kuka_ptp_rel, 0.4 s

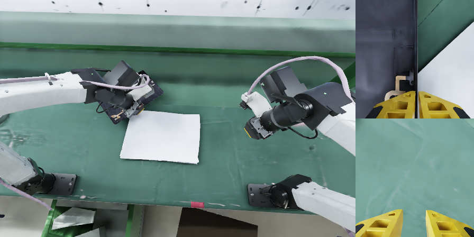R joints 25 68 54 -65 -2 -10, 198 -299 133, 16 11 -98, 58 -81 0, 21. L joints -45 106 71 -35 1 2, 291 106 62, 24 -25 -94, -73 -68 0, 2. Camera -18 -70 653, 41 3 -91, 5 -100 -1

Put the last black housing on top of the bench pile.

R: GRIP(21.3)
L: PTP_REL {A1 -12.36, A2 -3.12, A3 -3.92, A4 -0.22, A5 4.43, A6 10.33}
L: GRIP(0.0)
